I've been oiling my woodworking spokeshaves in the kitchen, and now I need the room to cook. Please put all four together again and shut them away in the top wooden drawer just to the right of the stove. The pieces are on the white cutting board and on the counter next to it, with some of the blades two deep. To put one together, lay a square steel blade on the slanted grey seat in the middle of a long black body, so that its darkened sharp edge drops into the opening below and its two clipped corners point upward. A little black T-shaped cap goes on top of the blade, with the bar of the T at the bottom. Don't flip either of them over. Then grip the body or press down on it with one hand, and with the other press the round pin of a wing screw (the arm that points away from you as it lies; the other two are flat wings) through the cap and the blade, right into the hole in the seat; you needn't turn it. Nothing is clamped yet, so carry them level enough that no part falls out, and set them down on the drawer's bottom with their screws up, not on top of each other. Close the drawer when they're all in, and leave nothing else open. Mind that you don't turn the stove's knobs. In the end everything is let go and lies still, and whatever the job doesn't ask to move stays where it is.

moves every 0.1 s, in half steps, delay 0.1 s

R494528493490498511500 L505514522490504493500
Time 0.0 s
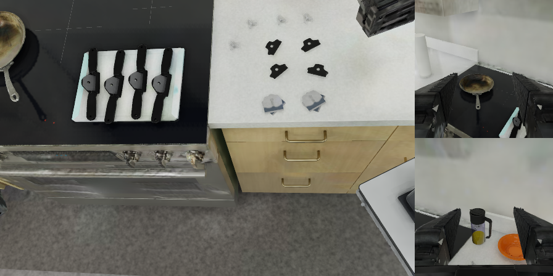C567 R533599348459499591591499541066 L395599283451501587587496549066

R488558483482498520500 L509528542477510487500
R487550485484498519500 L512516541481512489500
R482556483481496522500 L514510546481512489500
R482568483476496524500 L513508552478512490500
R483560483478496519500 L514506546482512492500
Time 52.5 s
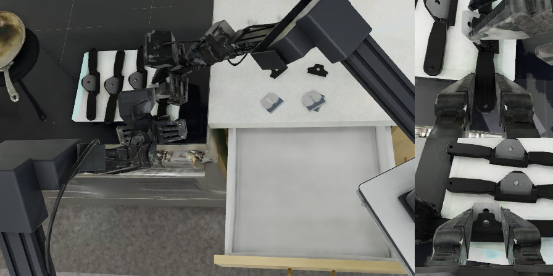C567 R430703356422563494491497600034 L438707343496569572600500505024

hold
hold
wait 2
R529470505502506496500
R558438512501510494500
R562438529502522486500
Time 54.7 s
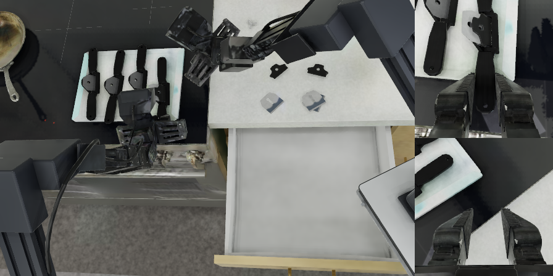C567 R461694378457566562567477571034 L438707343496569572600500505024

R559520543523528522500
R562526542519524524500
R565526546518522528500
R562526542516518532500
R558526536514516531500
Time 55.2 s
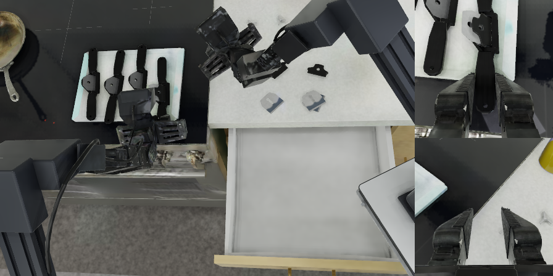C567 R471696386457547577583486554034 L438707343496569572600500505024

R544522525510510520500
R533530515507506510500
R523538506504502506500
R519538507504502506500
R516530512504502506500
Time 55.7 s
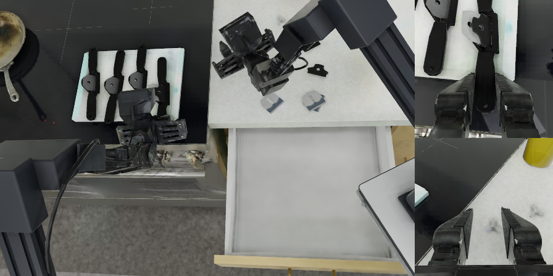C567 R476701389456539581586494550034 L438707343496569572600500505024

R516526514505502504500
R514522513503504503500
R514520513503504503500
R513522510
R515520511503502503500
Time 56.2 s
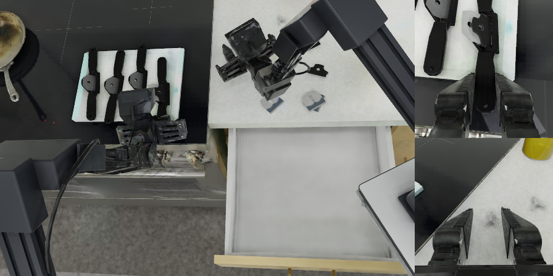C567 R477704389456537582587496549034 L438707343496569572600500505024

R512514512
R511510510
R511506510
R509506509
R510506507
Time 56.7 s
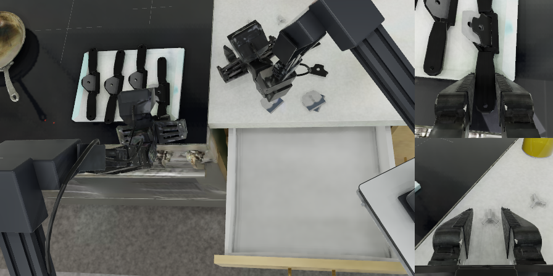C567 R477706390455536582587497549034 L438707343496569572600500505024

R510506507
R510504507
R505504504
hold
hold
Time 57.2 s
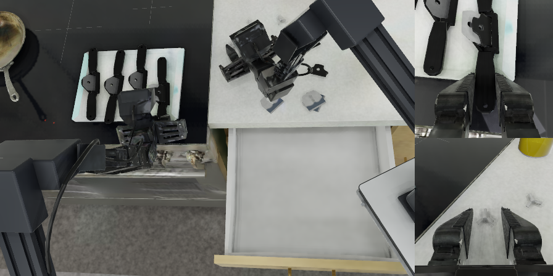C567 R479706391456535582587497549034 L438707343496569572600500505024

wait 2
R499506497500502500500
R498512495500504500500
R494512493
R493506492
R489502490
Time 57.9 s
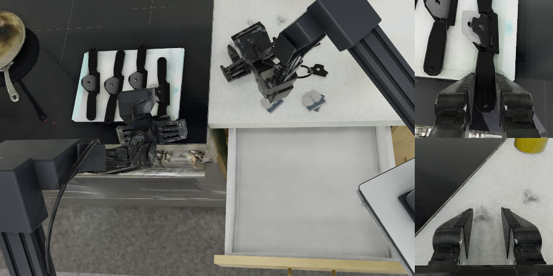C567 R479708391458535584589497546034 L438707343496570572600500505024

R491508491
R491514491
R491514491
R491508491
R490502493
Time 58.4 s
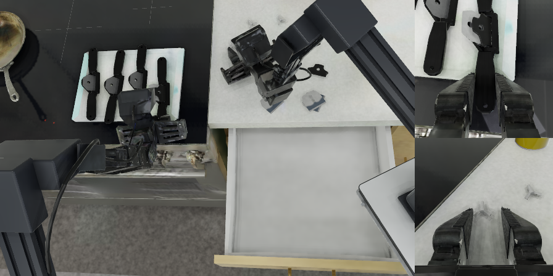C567 R479710391458535584589497546034 L438707343496570572600500505024

R488500492
R492500494
R492500494
R492500494
R492500494
R494500495
hold
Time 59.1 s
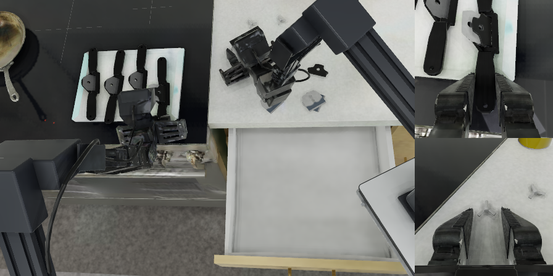C567 R478710390457535583588497547034 L438707343496570572600500505024

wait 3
R499502502
R499502502
R499506502
R499508502
R502508501
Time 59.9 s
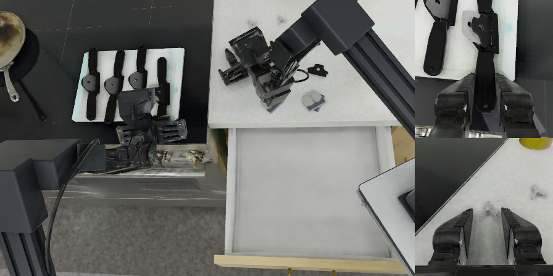C567 R478710391457534583588497547034 L438707343496570572600500505024

R503508499
R503508497
R503508497
R503506497
R503506497
R503506497
R503506497
R503506497
R503506497
R503506497
R503504499
R503504499
R503504499
hold
R502504496
R503504499
R503504499
R503504499
hold
R503504499
R504498495
R505492494
R507492494
R503492497
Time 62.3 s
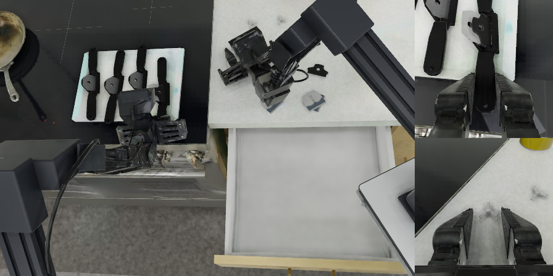C567 R478710391457535583588497547034 L438707343496570572600500505024

R503498499
R502504501
hold
R503504499
R502504496
R502506496
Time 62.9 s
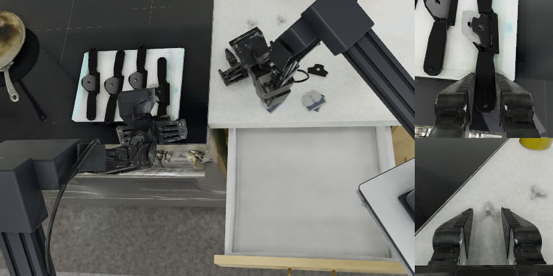C567 R478710390457534583588497547034 L438707343496570572600500505024

R503504499
R503504499
R501504498
R501504498
R501504498
R502504496
R501504498
R503504499
R501504498
R501504498500502500484
R502504496500502500484
R503504499500502500490
R507504503
R508504502
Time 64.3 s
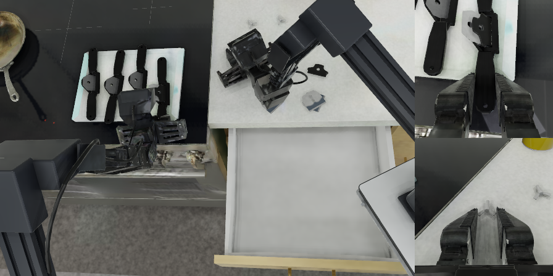C567 R477710390456534583588497547023 L438707343496570572600500505024

R508504502
R507478503498502499506
R507454503
R506454505
R500458509
R496462514505502504500
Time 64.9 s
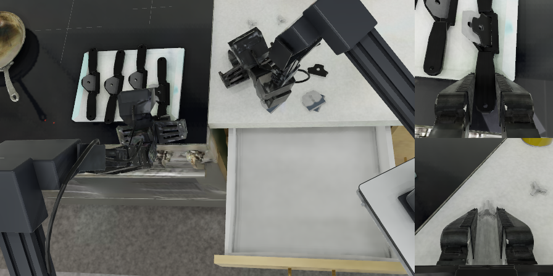C567 R479710388457538582588496547023 L438707343496570572600500505024

R497464516506502505500
R496462518506502505500
R496464518506502505500
R496470514506502505500
R497482507
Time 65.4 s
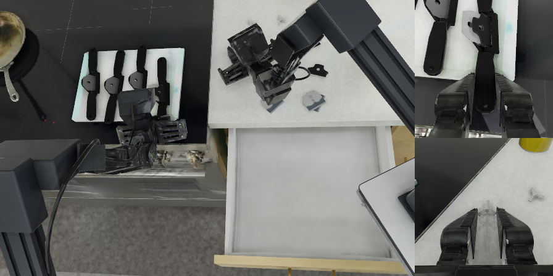C567 R478706389457536583588497547023 L438707343496570572600500505024

R498492504
hold
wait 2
R485488491489492490500
R471478478479482479500
R457470469474476475500
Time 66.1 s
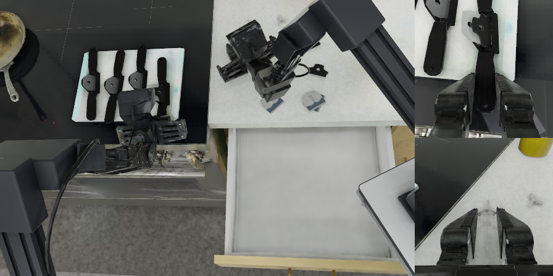C567 R477703389457541580587495550023 L438707343496570572600500505024

R453472463472472474500
R450476457472470474500
R444476454475468473500
R443476456477466474500
R439472461478466476500
